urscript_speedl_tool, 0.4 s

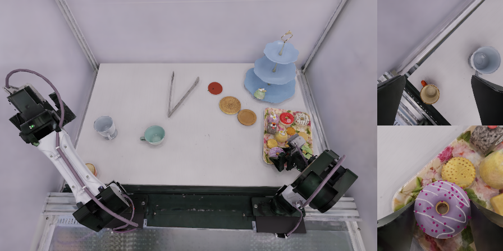R 361 916 387, -52 40 75, 82 0 57, 63. L -474 639 388, -56 63 55, 70 1 71, 86. Camera 941, -2 86 50, 100 2 0

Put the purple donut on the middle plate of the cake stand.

speedl(in_tool([0.132, 0.000, -0.059, 0.00, -0.04, -0.01]), a=5) # right
rq_move(129) # right
speedl(in_tool([0.000, 0.000, 0.000, 0.00, 0.00, 0.00]), a=5) # left
rq_move(0) # left
